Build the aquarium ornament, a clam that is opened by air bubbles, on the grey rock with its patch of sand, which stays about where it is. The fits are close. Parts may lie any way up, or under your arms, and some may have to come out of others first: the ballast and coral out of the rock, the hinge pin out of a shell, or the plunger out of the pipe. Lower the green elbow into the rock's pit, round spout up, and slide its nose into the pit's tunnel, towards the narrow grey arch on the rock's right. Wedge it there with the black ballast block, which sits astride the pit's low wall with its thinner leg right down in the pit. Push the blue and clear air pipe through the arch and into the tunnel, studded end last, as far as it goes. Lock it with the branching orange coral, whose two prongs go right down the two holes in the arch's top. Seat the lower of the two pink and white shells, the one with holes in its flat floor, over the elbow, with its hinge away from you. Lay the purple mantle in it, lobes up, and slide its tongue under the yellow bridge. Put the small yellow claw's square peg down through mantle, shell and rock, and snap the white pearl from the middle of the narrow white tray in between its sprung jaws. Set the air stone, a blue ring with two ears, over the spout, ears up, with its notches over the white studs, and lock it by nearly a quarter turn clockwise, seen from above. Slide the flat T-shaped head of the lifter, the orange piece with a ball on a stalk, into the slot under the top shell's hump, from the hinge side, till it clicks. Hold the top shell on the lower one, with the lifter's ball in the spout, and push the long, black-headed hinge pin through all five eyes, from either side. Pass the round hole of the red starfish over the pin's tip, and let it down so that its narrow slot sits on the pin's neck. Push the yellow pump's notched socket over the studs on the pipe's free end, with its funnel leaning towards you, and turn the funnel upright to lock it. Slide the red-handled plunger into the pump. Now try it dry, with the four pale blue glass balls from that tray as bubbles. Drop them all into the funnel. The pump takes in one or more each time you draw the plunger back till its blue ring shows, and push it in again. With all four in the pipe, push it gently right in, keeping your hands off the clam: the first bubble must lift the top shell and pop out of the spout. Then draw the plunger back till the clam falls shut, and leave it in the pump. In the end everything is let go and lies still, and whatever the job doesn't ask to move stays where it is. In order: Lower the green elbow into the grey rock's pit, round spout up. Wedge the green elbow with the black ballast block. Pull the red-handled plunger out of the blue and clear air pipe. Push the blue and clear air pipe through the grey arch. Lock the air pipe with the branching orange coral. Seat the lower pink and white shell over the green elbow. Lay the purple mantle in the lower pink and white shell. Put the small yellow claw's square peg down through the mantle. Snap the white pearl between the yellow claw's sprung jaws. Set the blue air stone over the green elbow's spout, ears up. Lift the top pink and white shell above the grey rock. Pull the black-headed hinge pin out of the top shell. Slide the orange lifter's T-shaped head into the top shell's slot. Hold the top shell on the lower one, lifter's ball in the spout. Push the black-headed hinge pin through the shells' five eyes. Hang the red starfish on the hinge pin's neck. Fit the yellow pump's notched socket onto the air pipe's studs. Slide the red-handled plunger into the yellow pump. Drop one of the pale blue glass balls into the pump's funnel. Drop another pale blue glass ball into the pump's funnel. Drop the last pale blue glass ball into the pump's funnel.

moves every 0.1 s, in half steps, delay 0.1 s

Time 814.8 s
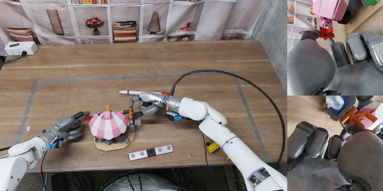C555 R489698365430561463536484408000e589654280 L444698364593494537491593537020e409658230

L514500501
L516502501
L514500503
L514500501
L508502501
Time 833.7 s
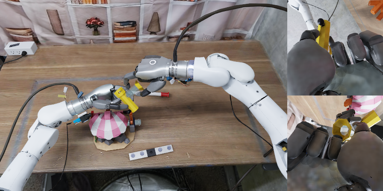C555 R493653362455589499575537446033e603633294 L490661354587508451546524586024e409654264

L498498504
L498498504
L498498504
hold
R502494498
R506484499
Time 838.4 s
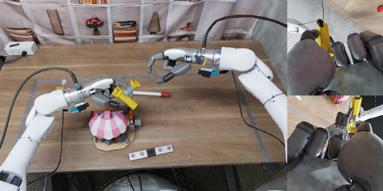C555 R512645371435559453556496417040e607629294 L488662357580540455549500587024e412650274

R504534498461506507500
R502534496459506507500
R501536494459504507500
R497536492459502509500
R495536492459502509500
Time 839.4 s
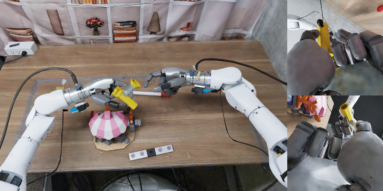C555 R509658368426504433557452434040e599637294 L488662357580540455549500587024e412650274

R479534484463498513500
R477534486463498513500
R477532488465500513500
R485524491475500508500
R489520493484500505500
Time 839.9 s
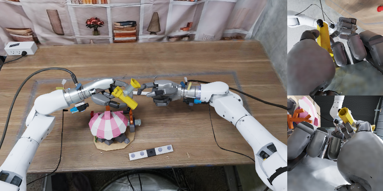C555 R502665364428473436565441452040e593643294 L488662357580540455549500587024e412650274

R488514497488500505500
R486516495488500505500
R490516495488500505500
R492514495488500503500e494500505
R490514495490498503500e493498507
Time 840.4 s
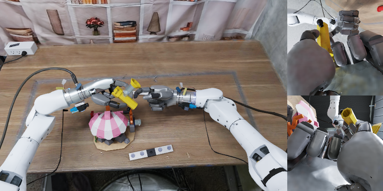C555 R500667363430464439568440457040e590645293 L488662357580540455549500587024e412650274

R490516495490498501500
R492510497494500501500
R498506500
R502504500
hold
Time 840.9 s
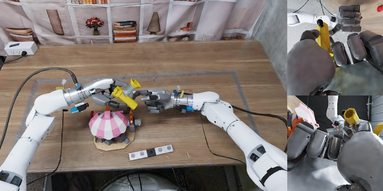C555 R498668363430460441569439460040e590645294 L488662357580540455549500587024e412650274

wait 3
R500498498495500486500
R499492494490498473500
R497480488489496469500
R491472485491496469500
R487474485492496471500
R483474483494496477500
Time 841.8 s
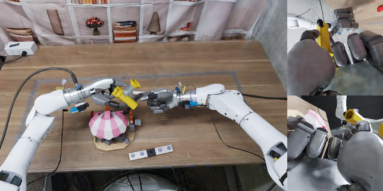C555 R498667361421474444550419468040e600638293 L488662357580540455549500587024e412650274

R479478482497498486500
R481484484499498494500
R483488487500498496500
R489494493
R491492493
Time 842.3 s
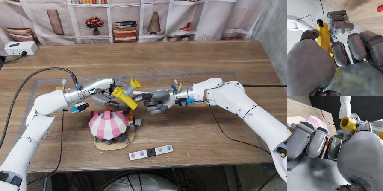C555 R494665358420478444544415471040e603635293 L488662357580540455549500587024e412650274

R491492493
R489494491
R489496491
R491496493
R494496496500500500475
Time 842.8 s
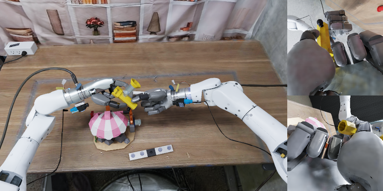C555 R492664356420479444544415470040e603635293 L488662357580540455549500587024e412650274

R498498498500500500475
R500500500500500500492
R500500498500500500493
R500500498500500500493
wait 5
L500498500500500500522
L500498500500500500522
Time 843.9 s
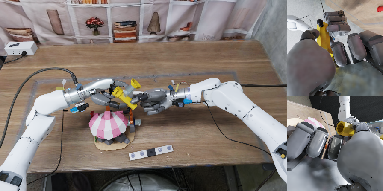C555 R491663356420479444544415470026e603635293 L488662357580540455549500587027e412650274

L498500500500500500511
L498504500
L498504500
L498504500
hold
L492498503
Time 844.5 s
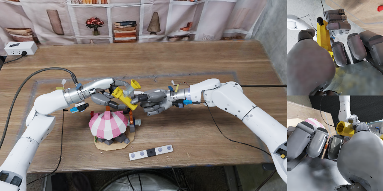C555 R491664356420478444544415470026e603635293 L488662357580540455549500587041e412650275

L485494509
L477488514
L475486516
L479490512
L483492511
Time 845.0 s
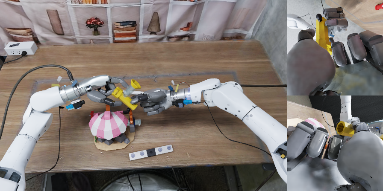C555 R491663356420479444544415470026e603635293 L483659359580540455549500587041e412649277

L485494509
L485492511
L485492509
L485492509
L485494507
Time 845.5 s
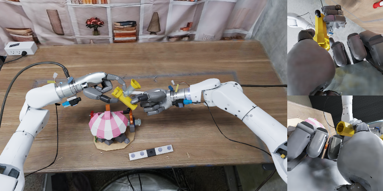C555 R491663356420479444544415470026e603635293 L480658361580540455549500587041e411647278

L489494507
L494498503
L498498502
hold
hold
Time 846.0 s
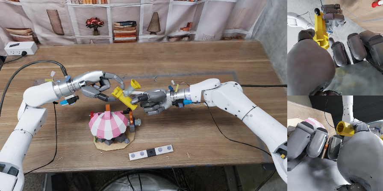C555 R491663356420479444544415470026e604635292 L479657362580540455549500587041e410647279

R530502507512500495490 L475514510501488510500
R559502511525500488490 L450528518502478520500
R549502508521500490490 L455522512503482514500
R536504503521500490490 L459520509503482514500
R542512500527500488490 L453530514502476520500
R536510503519502490490 L459520511501482516500
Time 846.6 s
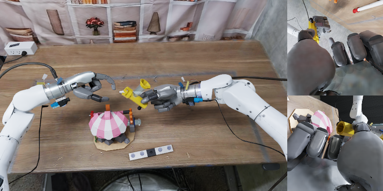C555 R504665358419499442535420452026e610630289 L467664367579554471531505595041e402645270

R530512503519500490490 L461520509503482514500
R534518503527500486490 L452528516504476520500
R530514505521500490490 L459522511501482514500
R524514500521500492490 L461520509501482514500
R530522501527500488490 L452530516502476520500
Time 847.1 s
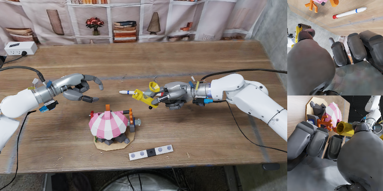C555 R511668360419516444528426438026e615626284 L458670370575564484516506599041e396644261

R526520500519500490490 L461522511503482516500
R520520500519500492490 L463520509503484514500
R524526502527500488490e512500473 L451528514502476518500
R522522500519502490490e508504477 L461522511501482514500
R516520499519500492490 L465522509501482514500
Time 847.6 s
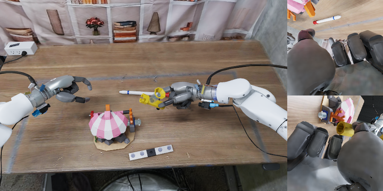C555 R517673361421536450521439424026e619624279 L446677374566575499496505600041e392642253

R522528504527500486490 L452528516502476520500
R516524501519502490490 L463522509503482516500
R510526495519500492490 L467520509503484514500
R514532499527500488490 L452530516502476520500
R512528497519500492490e502512478 L463522511501482514500
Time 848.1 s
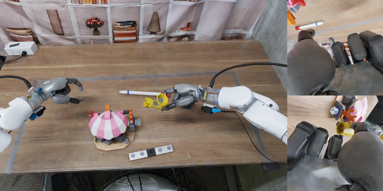C555 R522680363426555461514457411026e621623274 L433684379550586512475501597041e390641247

R508532497519500490490e500518476 L492506499500494504500
R510538503529502486490
R508546501533502485490
R504552494531500485490
R499558492529500484490
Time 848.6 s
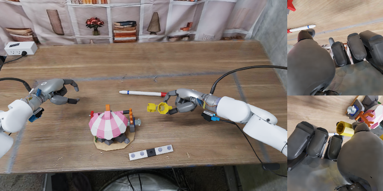C555 R525688364433570477509477403026e621626270 L432685378548587514472500596041e390641245

R497562494529500484490e488538473
R489562491529500486490e482548472
R491556493525502490490
R494542496519502492490
R492538495513502493490
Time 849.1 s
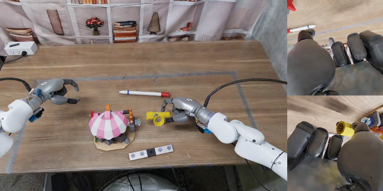C555 R524701364443582498508503400026e619633265 L432685378548587514472500596041e390641245

R490534497510500495490
R490530495508500497490
R492524497506502497490
R494518497506502497490
R494518496506500497490
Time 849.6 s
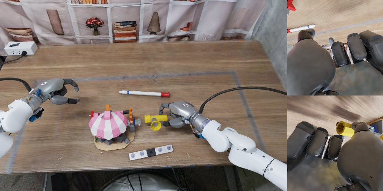C555 R522707364446584506508512401026e616637264 L432685378548587514472500596041e390641245

R494520496
R494520497504500496490
R496514500506500497490
R498506500
hold
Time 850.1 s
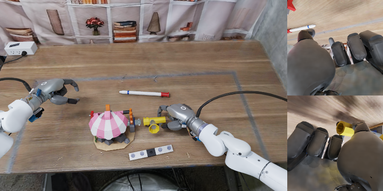C555 R521710364449585509509516402026e614640263 L432685378548587514472500596041e390641245

hold
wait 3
R492502497498502500490
R486502497
R480500494
R482498496
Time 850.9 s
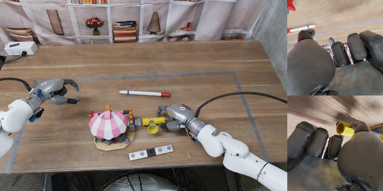C555 R519711364449585510507516401026e614641263 L432685378548587514472500596041e390641245

R484498499
R482496498
R482496496
R478494494
R478492494
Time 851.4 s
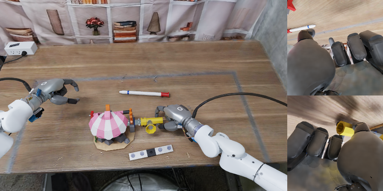C555 R518712364450586510506516401026e613642263 L432685378548587514472500596041e390641245

R481492492
R483492492
R483492492
R483492492
R483492492
R483492492
R483492492
R483492491
R483492491
R485492493
R485492493
R485492491
R491494493
R494496496
R496498498
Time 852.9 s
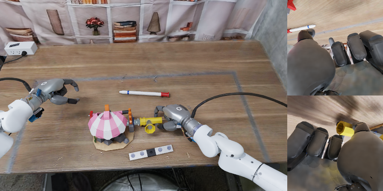C555 R517712364450586510507516401026e612642263 L432685378548587514472500596041e390641245

R504500500500500500490
R508502503
R510502503500502498490
R508502503
R508502503
R506500503
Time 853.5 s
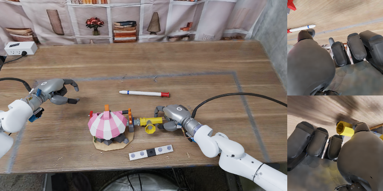C555 R517712364450586510507516401026e612642263 L432685378548587514472500596041e390641245

R506502503
R508502503
R506502503
R504500502
R502500502
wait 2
R500496498500498502490
R500490496500496502490
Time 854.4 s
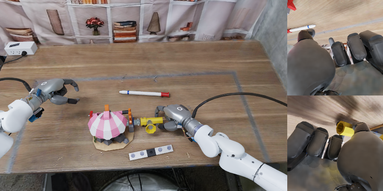C555 R517712364450586510507516401026e613642263 L432685378548587514472500596041e390641245

R500492498
R500496498
R496498498
R496498498
R496498498
R496498498
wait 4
R494498499
R490498499
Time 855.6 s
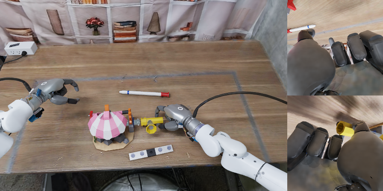C555 R518711363449586510508516402026e613641263 L432685378548587514472500596041e390641245

R486500499
R486502499
R486500499
R484500499
R490500499
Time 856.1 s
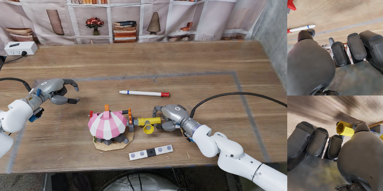C555 R514711363449586510508516402026e612642263 L432685378548587514472500596041e390641245

R496500500
hold
hold
R496500500
R492500499
R490500499
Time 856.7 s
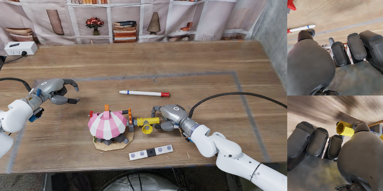C555 R513711363449586509508516402026e612643264 L432685378548587514472500596041e390641245

R490500499
R494500499
hold
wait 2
R500500500484500497490
R500498500470500495490
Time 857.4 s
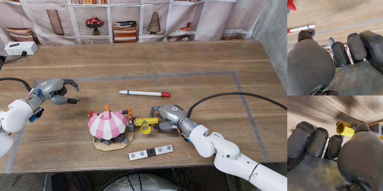C555 R512711363450586508508513401026e611643264 L432685378548587514472500596041e390641245

R500494502468500497490
R500496502468500497490
R500496504466498495490
R500496504466498495490
R500496504468500497490
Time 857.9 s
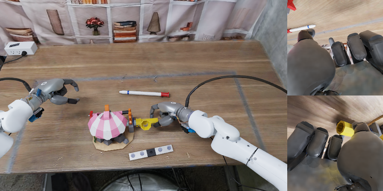C555 R512711363453586481508483402026e609642272 L432685378548587514472500596041e390641245

R500498504468502497490
R499498506466500497490
R499498506466500495490
R499498506466500495490
R499498506466500497490
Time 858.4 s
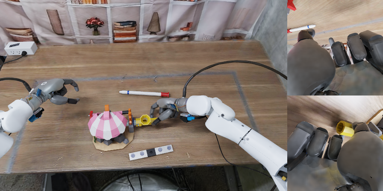C555 R512711363456577454507452413026e603642284 L432685378548587514472500596041e390641245

R499498506466500497490
R499498506466502495490
R499498506466502495490
R499498506466500497490
R499498506480500498490
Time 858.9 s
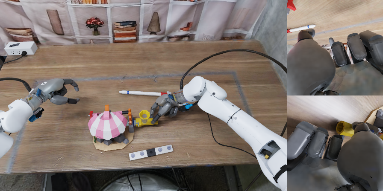C555 R512711363459563435505430429026e596640295 L432685378548587514472500596041e390641245

R501498506
R500500502
hold
hold
R500498502500502502520
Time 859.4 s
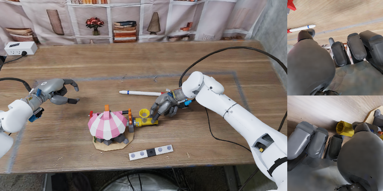C555 R512711364459560431504426433026e592639299 L432685378548587514472500596041e390641245

R500498502500502502520
R502500502500500500512
hold
hold
hold
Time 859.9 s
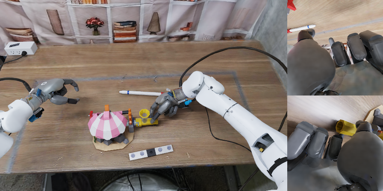C555 R512710364459560431504426433040e592639299 L432685378548587514472500596041e390641245

hold
R507492509
R512482519
R519476536506502501500
R522474544510502501500
R528482551520504502500
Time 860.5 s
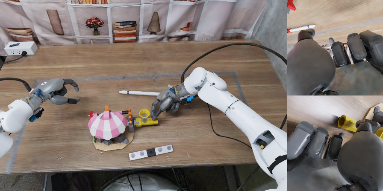C555 R514707368459561432504427432041e593637300 L432685378548587514472500596041e390641245

R529488555530506501500
R530496551534506501500
R524498546536506501500
R526500546536506501500
R526502544536506503500
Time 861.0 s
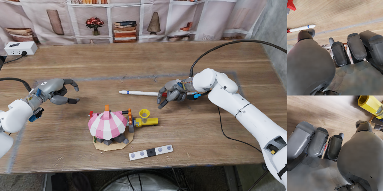C555 R521705382456577454501449414041e599637295 L432685378548587514472500596041e390641245

R526502544536506503500
R528504545536506501500
R527502542534506501500
R521504534528504500500
R520506526520504500500
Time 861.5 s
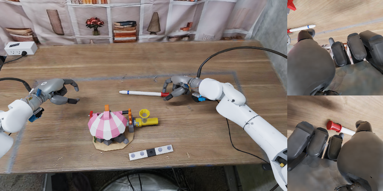C555 R527705394453586483497479402041e603639288 L432685378548587514472500596041e390641245

R513504515510502501500
R513502513510502501500
R513500517512502501500
R513504515510502501500
R513504513510504501500
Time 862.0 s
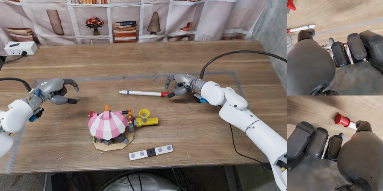C555 R530705399452588495495492400041e603640286 L432685378548587514472500596041e390641245

R509502513510504501500
R507502511508502499500
R507502513508502499500
R505502508
hold
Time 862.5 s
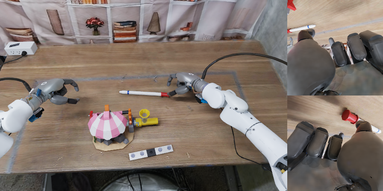C555 R532705402452588502493499400041e603641286 L432685378548587514472500596041e390641245

hold
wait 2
R490518497502500500500
R484530497
R483532492
R490524495500500500500
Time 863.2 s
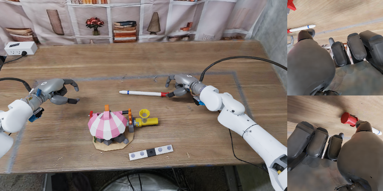C555 R530709402452588504493500400041e601643286 L432685378548587514472500596041e390641245

R492518499
R492518499
R494514499
R496510502
R494508503
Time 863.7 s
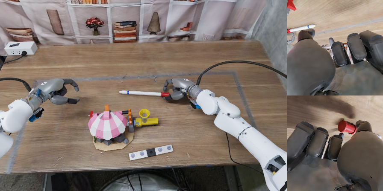C555 R528714401452588504493500400041e599645286 L432685378548587514472500596041e390641245

R492510503
R494510503
R498504504502500500467
R502498504502500500467
R502498502500500500490
